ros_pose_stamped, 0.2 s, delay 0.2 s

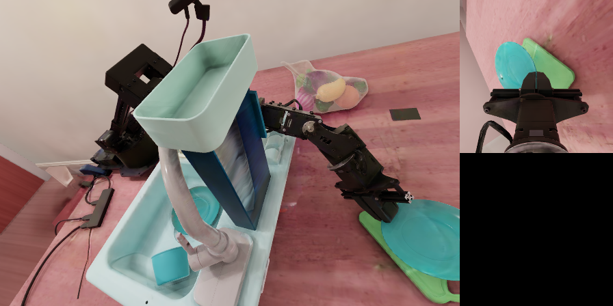R 545 -180 61, 57 -46 -68, -53 43 -73, 4. Camera 440 -325 378, -32 62 -72, 94 15 -29
pose: {position: {x: 0.5453, y: -0.1804, z: 0.0611}, orientation: {x: -0.393, y: 0.828, z: -0.361, w: 0.172}}
gripper: {position: 0.0037}

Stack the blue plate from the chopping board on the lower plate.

pose: {position: {x: 0.5419, y: -0.1705, z: 0.0672}, orientation: {x: -0.392, y: 0.833, z: -0.353, w: 0.165}}
gripper: {position: 0.0003}
